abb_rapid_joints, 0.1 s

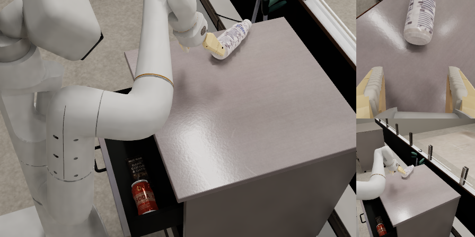R joints 11 9 54 75 -32 83 19, 543 106 93, 45 11 -89, 66 -71 24, 102. Camera 111 -797 1018, 22 58 -78, 93 -36 0
MoveAbsJ [11.1,8.6,53.7,75.2,-31.6,83.3,18.7], vmax, fine, tool0;
g_MoveTo 101.7;

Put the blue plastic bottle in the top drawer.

MoveAbsJ [12.0,9.6,53.4,74.3,-32.9,82.2,20.6], vmax, fine, tool0;
